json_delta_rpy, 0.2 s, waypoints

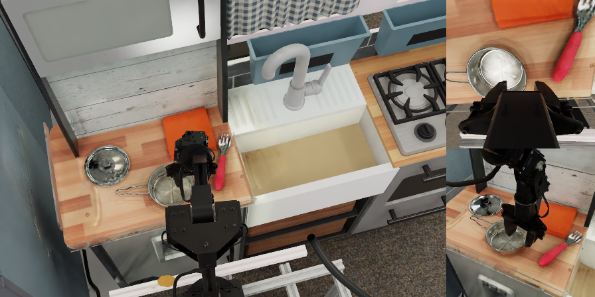R 258 -15 57, 0 11 -99, -14 -99 -11, 37. Camera -194 28 1100, 43 -11 -90, -24 -97 0

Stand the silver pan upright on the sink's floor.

{"arm": {"position": {"x": 4.8, "y": -3.4, "z": -28.5}, "rotation": {"roll": 0.0, "pitch": -0.4, "yaw": 0.1}, "grip": 0.73}}
